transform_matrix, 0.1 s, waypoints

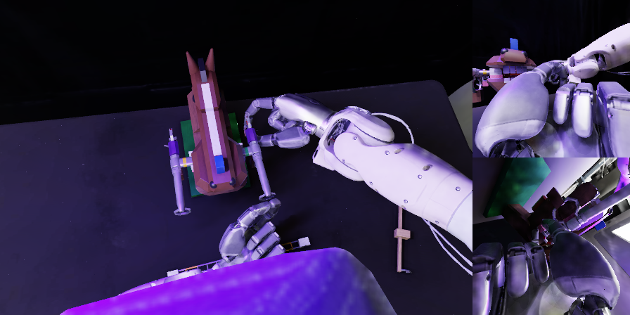R 543 -65 120, 0 82 -57, -100 -3 -5, 20, tips -47 -77 193, -44 -107 197, -27 -77 97, -7 -80 92, 12 -87 82. L 381 -73 155, 51 -39 77, 9 -86 -50, 0, tips -40 88 182, -40 99 188, -27 81 96, -7 82 90, 12 88 79. Camera 173 13 798, 42 -6 -91, -13 -99 0
right matrix: 0.060 -0.998 0.000 0.543 -0.570 -0.034 0.821 -0.065 -0.820 -0.049 -0.571 0.120; gripper: 0.020; thumb: -0.047 -0.077 0.193; index: -0.044 -0.107 0.197; middle: -0.027 -0.077 0.097; ring: -0.007 -0.080 0.092; little: 0.012 -0.087 0.082
left matrix: -0.858 0.086 0.507 0.381 -0.318 -0.863 -0.392 -0.073 0.404 -0.497 0.768 0.155; gripper: 0.000; thumb: -0.040 0.088 0.182; index: -0.040 0.099 0.188; middle: -0.027 0.081 0.096; ring: -0.007 0.082 0.090; little: 0.012 0.088 0.079

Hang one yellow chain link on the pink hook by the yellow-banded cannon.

right matrix: 0.059 -0.998 -0.001 0.541 -0.573 -0.035 0.819 -0.079 -0.818 -0.048 -0.574 0.130; gripper: 0.022; thumb: -0.046 -0.078 0.193; index: -0.043 -0.106 0.197
left matrix: -0.858 0.086 0.506 0.381 -0.318 -0.863 -0.392 -0.072 0.404 -0.497 0.768 0.156; thumb: -0.040 0.087 0.182; index: -0.039 0.098 0.187
